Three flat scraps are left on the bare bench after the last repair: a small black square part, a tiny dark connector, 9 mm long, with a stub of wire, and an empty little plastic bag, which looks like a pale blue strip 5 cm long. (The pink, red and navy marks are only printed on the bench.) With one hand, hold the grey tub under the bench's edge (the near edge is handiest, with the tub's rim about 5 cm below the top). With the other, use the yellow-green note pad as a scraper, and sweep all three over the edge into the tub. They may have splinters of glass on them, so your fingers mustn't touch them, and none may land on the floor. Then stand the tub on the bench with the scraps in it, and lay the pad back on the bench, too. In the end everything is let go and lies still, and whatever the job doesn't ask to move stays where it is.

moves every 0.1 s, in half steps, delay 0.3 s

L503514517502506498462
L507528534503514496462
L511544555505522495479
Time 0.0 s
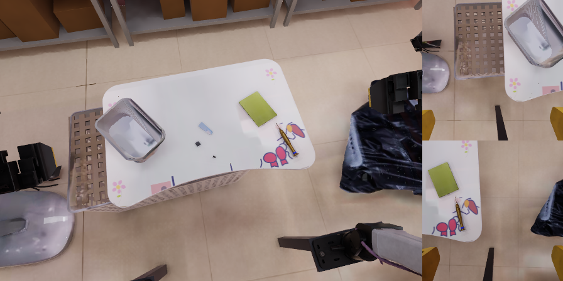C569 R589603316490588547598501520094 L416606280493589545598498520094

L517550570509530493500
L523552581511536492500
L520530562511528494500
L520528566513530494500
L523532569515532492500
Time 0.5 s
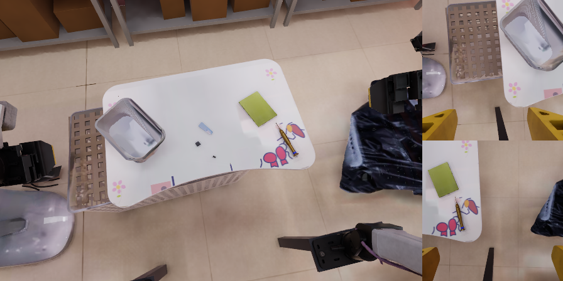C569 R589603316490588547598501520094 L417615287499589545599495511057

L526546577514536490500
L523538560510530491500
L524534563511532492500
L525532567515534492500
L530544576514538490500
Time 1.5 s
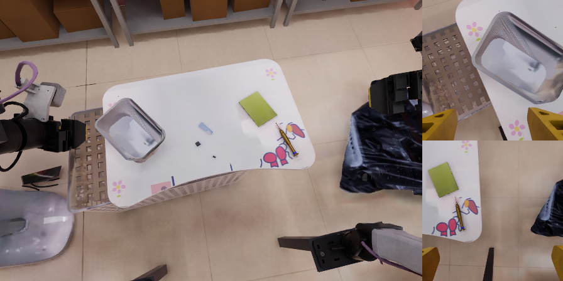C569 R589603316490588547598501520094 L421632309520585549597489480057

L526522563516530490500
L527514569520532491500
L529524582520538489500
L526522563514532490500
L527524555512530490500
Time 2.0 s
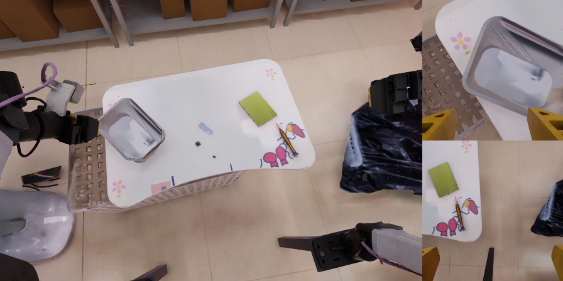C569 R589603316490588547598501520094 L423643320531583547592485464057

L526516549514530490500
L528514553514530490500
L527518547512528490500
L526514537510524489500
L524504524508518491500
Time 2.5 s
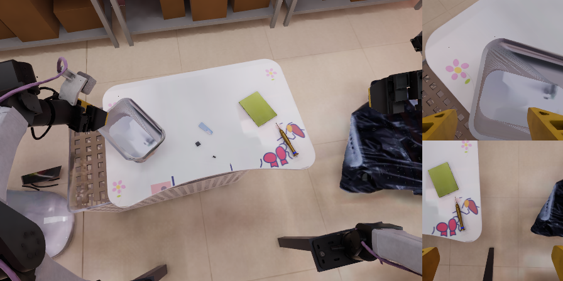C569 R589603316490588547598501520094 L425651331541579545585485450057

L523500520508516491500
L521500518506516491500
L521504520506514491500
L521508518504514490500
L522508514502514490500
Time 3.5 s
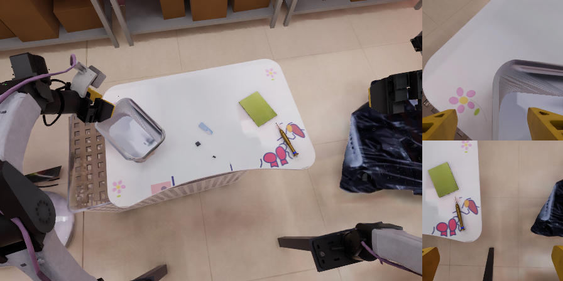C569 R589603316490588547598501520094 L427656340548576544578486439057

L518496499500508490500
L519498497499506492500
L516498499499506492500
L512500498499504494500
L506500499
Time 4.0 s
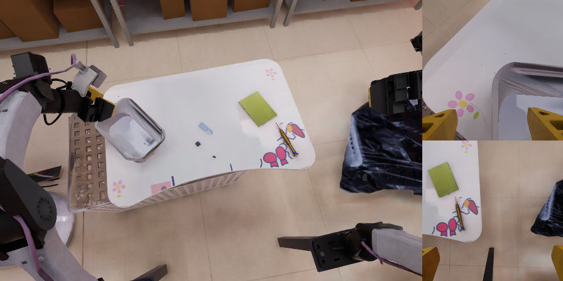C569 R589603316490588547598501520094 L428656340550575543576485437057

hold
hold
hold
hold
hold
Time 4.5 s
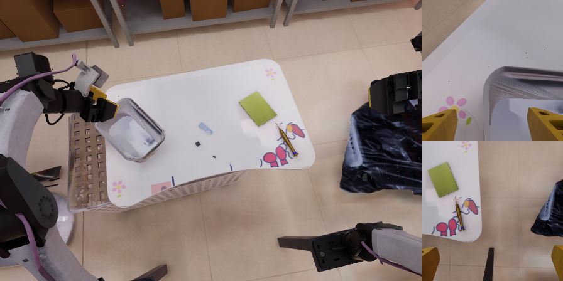C569 R589603316490588547598501520094 L430656340553574541575482436057

L498512500
L498524500
L498538500
L498548498
L498550498
L496544497500498502500
L498538498
L498528498
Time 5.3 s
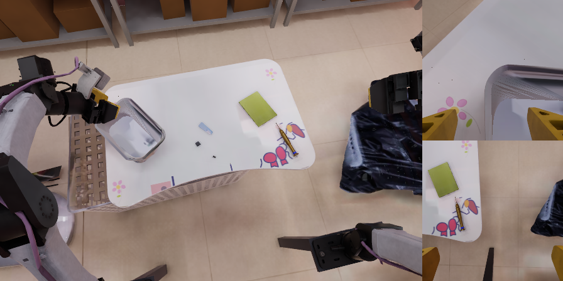C569 R589603316490588547598501520094 L430660340553574541575482436057

L496524499
L496526499
L499532496
L499534494
L499530494
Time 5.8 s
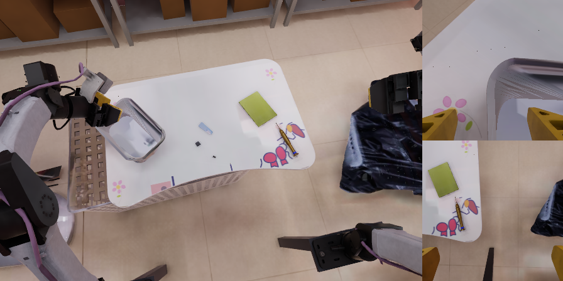C569 R589603316490588547598501520094 L430663340553573543575484435057

L497522495
L499518496
L499518494
L499518494
L499518494
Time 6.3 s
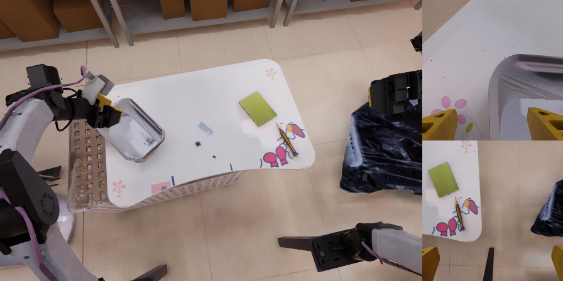C569 R589603316490588547598501520094 L430665340553573543575484435057

L499514494
L496508497
L496506499
L496502499
L496502499
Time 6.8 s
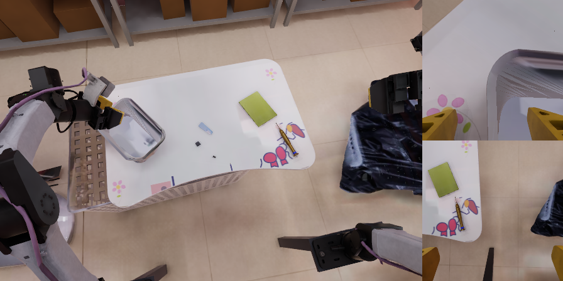C569 R589603316490588547598501520094 L430667339553574542575483436057

hold
hold
L498502500500500500460
L500502500500500500460
L500502500500500500463
L500500500500500500483
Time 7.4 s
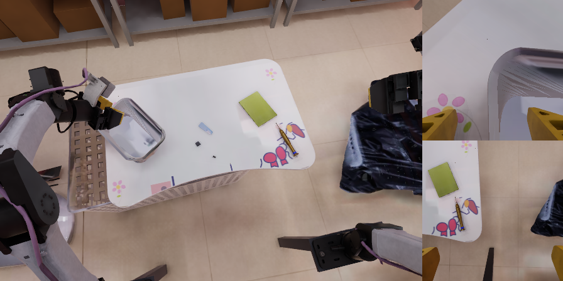C569 R589603316490588547598501520094 L430667339552574542575484436038

hold
hold
hold
hold
L500482500
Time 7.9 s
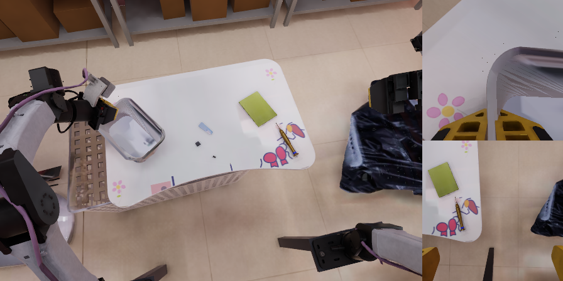C569 R589603316490588547598501520094 L430668339552574542575484436002

L500464498
L500448498
L500430500
L501434504
L501442504506500501499
L502452500
L500454502506500501499
L499454504508500501499
L501452504508500501499
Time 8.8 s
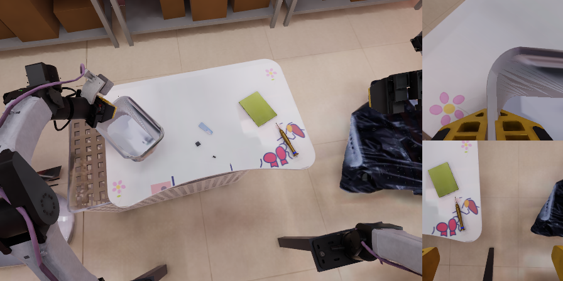C569 R589603316490588547598501520094 L429665339553575540575481436002

L501454506508500501499
L499458508508500501499
L499472506506500501499
L500490500
L503506496
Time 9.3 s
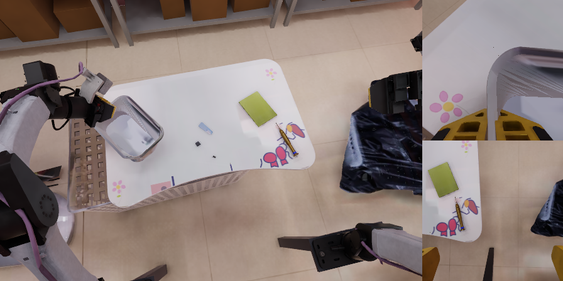C569 R589603316490588547598501520094 L429660339552575541575483436002

L503510496
L502508498
L502508498
L502508498
L502508498
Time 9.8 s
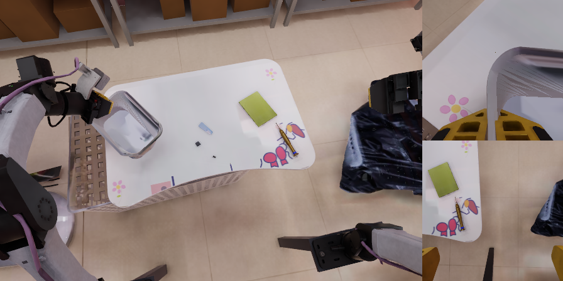C569 R589603316490588547598501520094 L429658340552574543575484436002

L500508498
L502508498
L502508498
R489514506500498500500 L515508482500494498499
R477530515500494500500 L530508468500488498499
R462548522500492500500 L549500451502480498499
R453554529502490500500 L553476460510474504499
R447552536506492501500 L552462466517470507499
R449550540508492501500 L545464473517466507499
R450550543508494501500 L541474472517464507499
R450552546508494501500 L541480472515462505499
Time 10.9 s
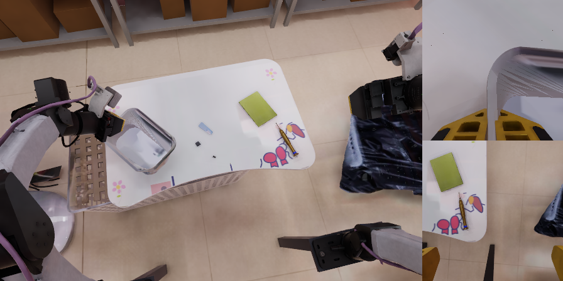C569 R582614318487590542596501527094 L440662325550575542580478445002

R463538539506496501500 L522480491513468504499
R461540538506496501500 L521476493513468504499
R459542538506494501500 L524476490515466505499
R449556538504492501500 L536482467513462506499
R460544532 L528480480512470504499
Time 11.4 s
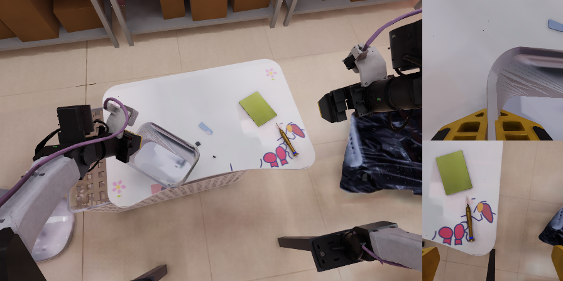C569 R574624323485590542594501533094 L451661315542575551588480457002

R460544534504496501500 L525476486513468504499
R458544536506494503500 L523478485515464505499
R447556538504492501500 L532484467513460504499
R459546530502494500500 L526482480512468502499
R458544532504494503500 L521478485514464502499
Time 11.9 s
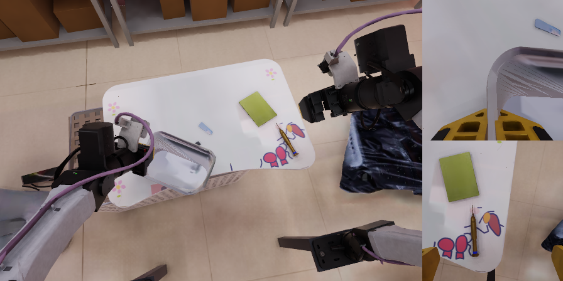C569 R566634328483590541592500539094 L460661305532576557594482471002

R456546533504494503500 L521478483514460502499
R447558536504492503500 L534480465514458502499
R457548527502494500500 L522480479512466500499
R457548527502494500500 L515482480512460500499
R454546531504494503500 L514486474510456502499
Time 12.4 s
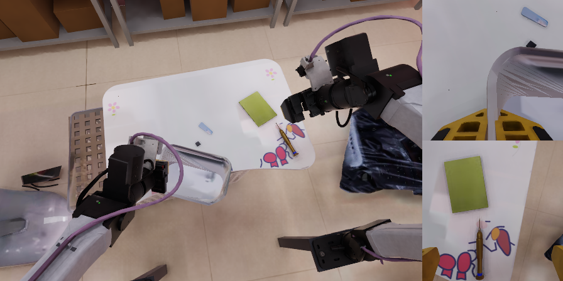C569 R557644333481590539589500545094 L472661294524576561597483482002

R447558536504492503500 L531490457510456502499
R457548527502494502500 L517488470510462502499
R457546525502494502500 L507490473510456502499
R455546527502492502500 L509490469510452504499
R446556532502490502500 L528486456510452504499
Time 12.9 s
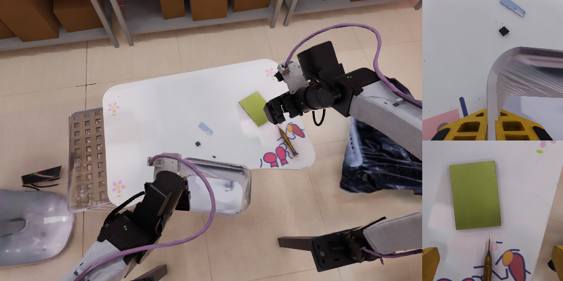C569 R550656338479591537587500550094 L483660284517575564598482494002

R455542527502492502500 L518482475510460502499
R461522526506492503500 L515480480512456500499
R465506527508494503500 L516484476514454502499
R463508528508494503500 L533486461513454504499
R470510521506494503500 L520486475513462504499
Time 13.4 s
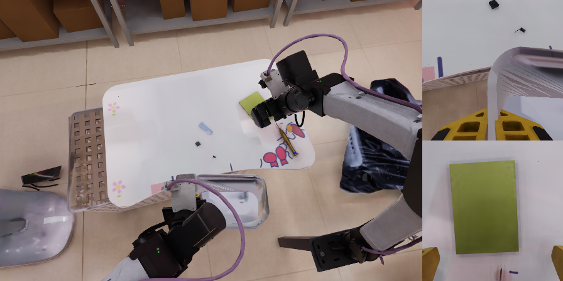C569 R544667340479592533585500553094 L489661274505576565598483512002

R480508513504496503500 L507504483516462503499
R486500510 L502526486515464505499
R489498508 L511544482515468507499
R489498506 L514556490515476505499
R489500504 L505558507518482501499
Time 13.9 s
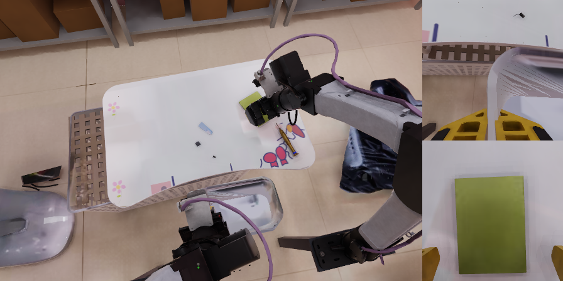C569 R541668343477591535584500554094 L497664265493576564594484529002

R491500505 L499564520518486499499
R493500503 L496544522518492499499
R495498503 L496550522518494501499
L502554525518496501499
L500572524518496503499
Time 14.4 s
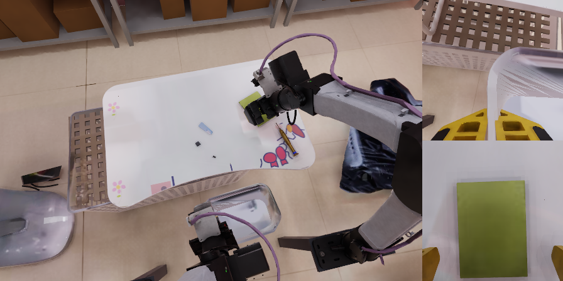C569 R540668344477590536584500555094 L499679261487577563592486536002

L494554521516496503499
L491532543518488501499
L492514560518482499499
L489512569518480503499
L490510563515482505499
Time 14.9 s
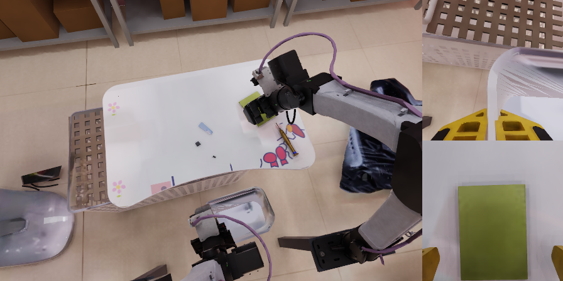C569 R539667344476590536584500555094 L499692262487576563592485537002

L491504553515486505499
L492498539515490507499
L488494537515492509499
L486492534514492510499
L486490538514490510499
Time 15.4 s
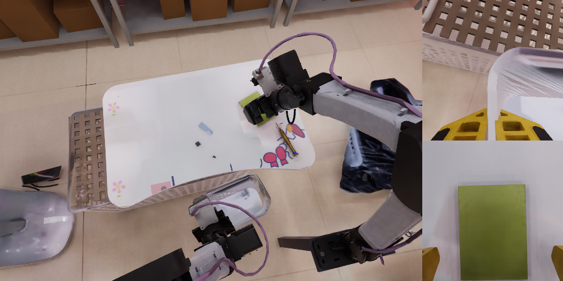C569 R539668344476590536584500555094 L499695270482576562587482547002

L484490538513490510499
L482490538512490512499
L478492535512490512499
L477494527512492514499
L478494521512494514499
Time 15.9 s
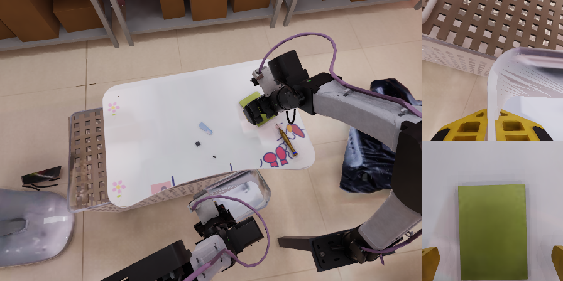C569 R539668344476590536584500555094 L499695274481576562584480550002

L479494517512496514499
L481492517512496514499
L481492517512496514499
L483492515510496512499
L486492512509498510499
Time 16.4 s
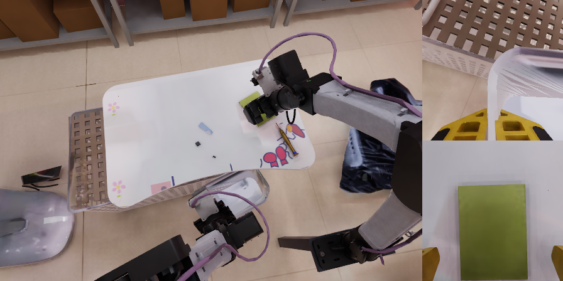C569 R539668344476590536584500555094 L499695275479575562584481551002

L491494507505498505499
L495496503
hold
hold
hold
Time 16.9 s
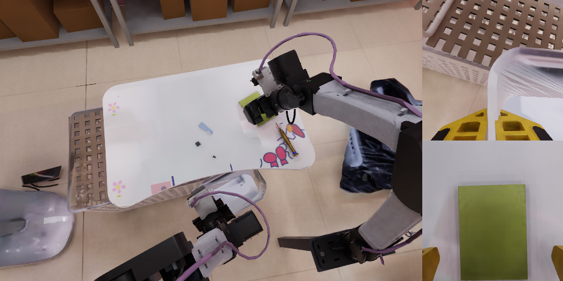C569 R539668344476590536584500555094 L496694277474572565584483552002

hold
R500514498
R500526498
R498532498
R498530498
R498526498
R500520500
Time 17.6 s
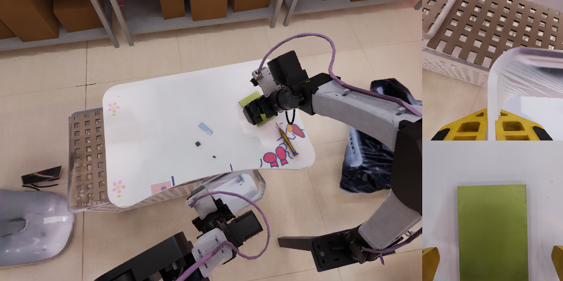C569 R539670344477590536583500555094 L496694277474571565584483552002

R500522498
R500524498500498500500
R500526498
R500522498
R501514496
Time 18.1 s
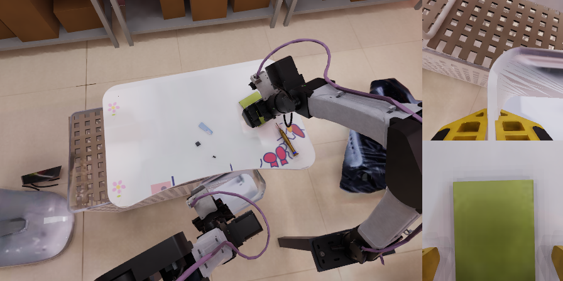C569 R539673344477590536583500555094 L496694277474571565584483552002

R501510496
R500506498
R501506496
R501508496
R501506496
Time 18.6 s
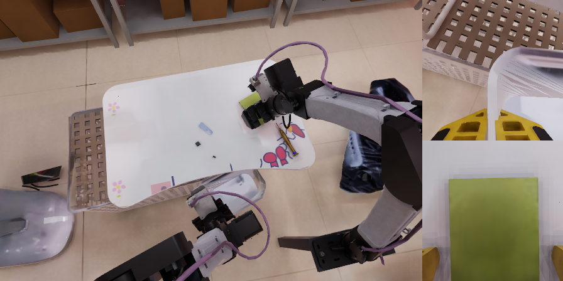C569 R539675344477590536583499556094 L496694277474571565584483552002

R500504498
hold
hold
hold
hold
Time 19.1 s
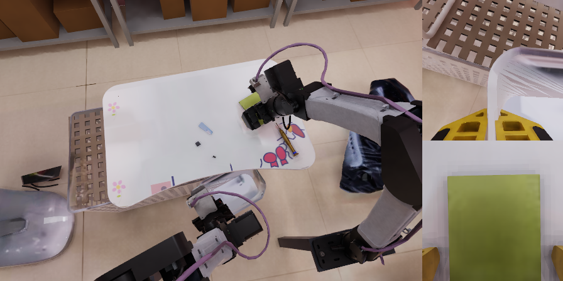C569 R539676344477590536583499556094 L496694277474572565584483552002

R500500498500500500460
R500500498500500500460
R500500498500500500460
R500500500500500500460
R500500500500500500460
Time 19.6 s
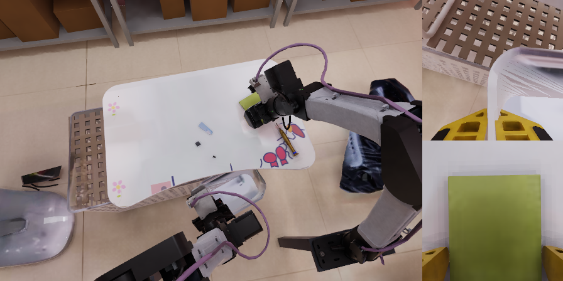C569 R539676344476590536583499556073 L496694277474572565584483552002

R500500500500500500460
R496478497
R492458497
R463454490505496505490
R434452483509492508490
R413450484514490512490
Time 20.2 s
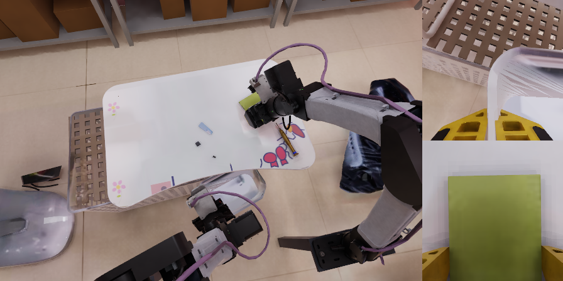C569 R539676344477591535583499556073 L496694277474572565584483552002

R434450495514496512490
R434450505518500515490
R430450509519500517490
R416450506521498520490
R428454506520498515490
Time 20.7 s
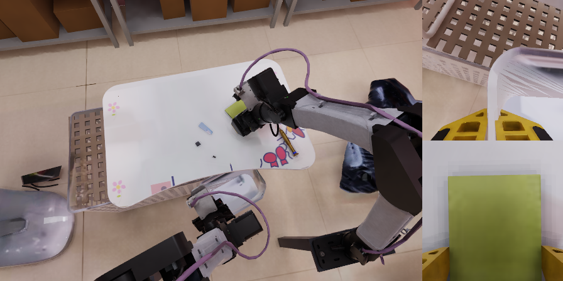C569 R526675337471590534577501564073 L496694277474572565584483552002

R426458506520500515490
R425462510518500515490
R412464508519500517490
R427470510516500515490
R425472510518502515490
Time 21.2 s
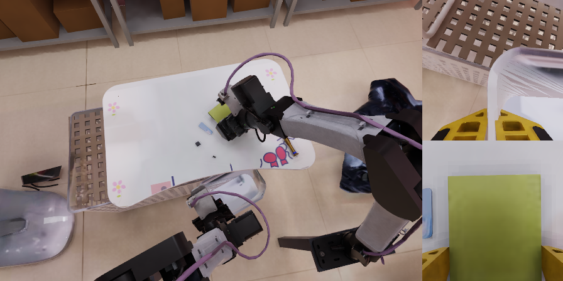C569 R513672334463585538573501569073 L496694277474572565584483552002

R423470512518502515490
R409466511519500517490
R423466512517500517490
R427464512517500517490
R433466515515502517490
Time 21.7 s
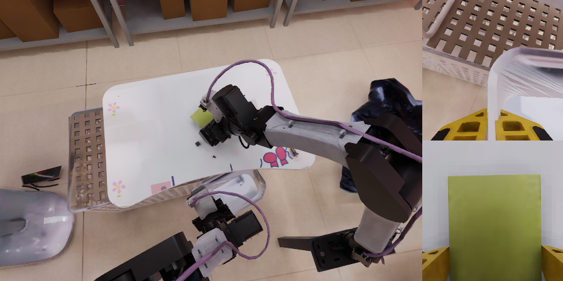C569 R498672330456580540568501573073 L496694277474572565584483552002

R430466517516502515490
R433466513516502515490
R445468513514504514490
R461468518512506512490
R466470521510506512490
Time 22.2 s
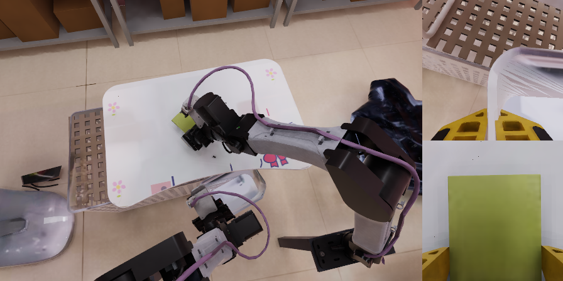C569 R486671327449575541563501577073 L496694277474572565584483552002

R468468521510506512490
R467470519510506512490
R467470517508506511490
R467470517508506511490
R467470517509506510490
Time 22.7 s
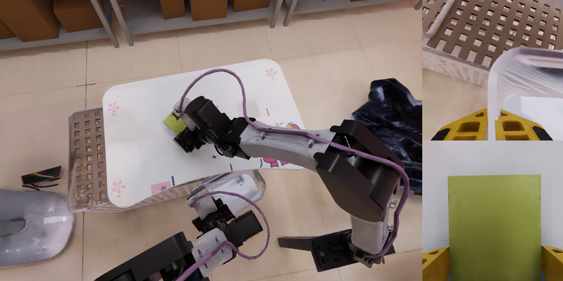C569 R481671327446573543562500578073 L496694277474572565584483552002

R471470518509506510490
R477472518509506510490
R483474519507506509490
R487474520507508509490
R487476520507508507490
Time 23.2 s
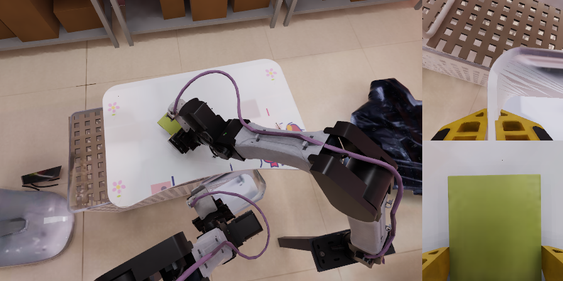C569 R478670326445572543561500579073 L496694277474572565584483552002

R489476520507508507490
R489478518507506507490
R492482511505504505490
R495490505
R498496502
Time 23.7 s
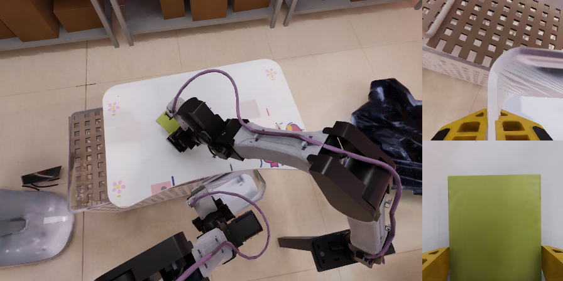C569 R477668328444569546563499578073 L496694277474572565584483552002

hold
hold
hold
R503514496
R505528497
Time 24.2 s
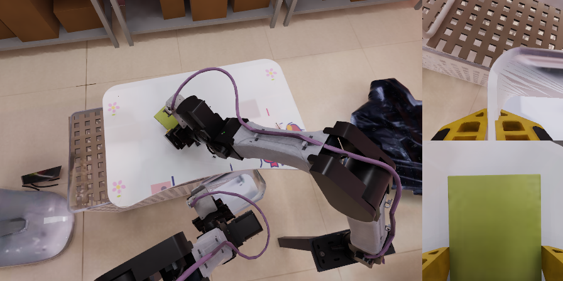C569 R476667329444568547564499577073 L496694277474572565584483552002

R509542493
R514554488
R526548480
R531532475
R545516463
R563516450497498495490
R579518436493498491490
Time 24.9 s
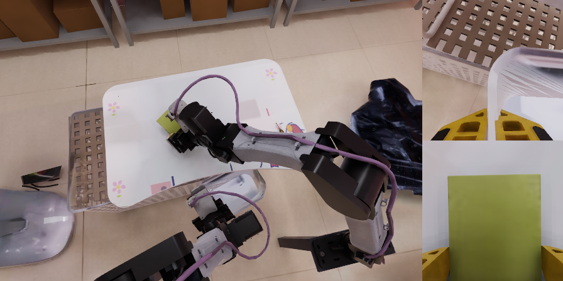C569 R477672328443566548564499577073 L496694277474572565584483552002

R582518432491498490490
R582518434491498490490
R580516434493498493490
R580516434493496493490
R580516434495494493490
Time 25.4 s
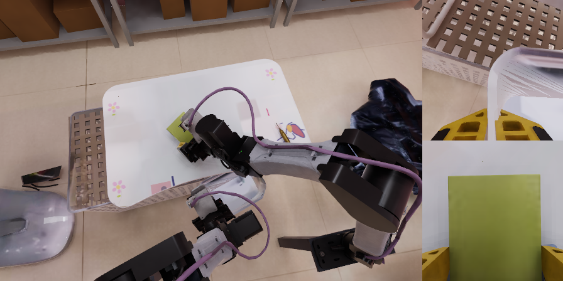C569 R487672319442565549564499577073 L496694277474572565584483552002

R579516436493494493490
R579514436495494493490
R573514437493494493490
R569514440495494493490
R559514449495494493490
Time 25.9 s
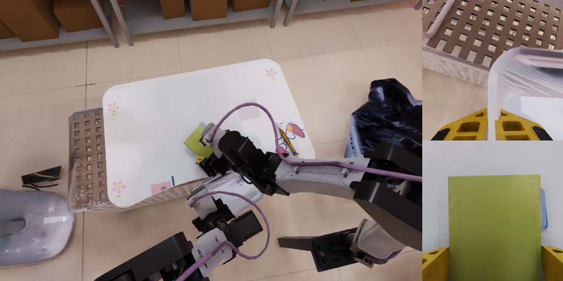C569 R500672309441565548563500578073 L496694277474572565584483552002

R554512452495494493490
R552512456495496493490
R552512456495496493490
R550512457495496493490
R547512459495496495490
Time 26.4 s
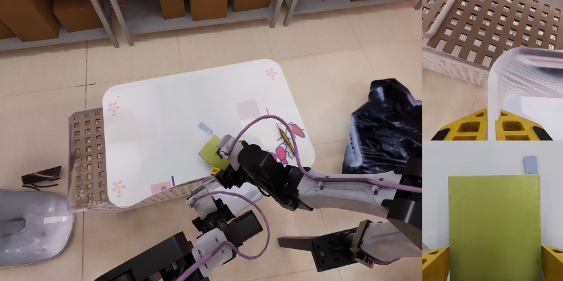C569 R510672302441566547562499578073 L496694277474572565584483552002

R535506469495496495490
R526500478495498495490
R514478488495498495490 L510500504502502500499
R507458495 L519500507502504500499
R488454522498502498490 L525500508
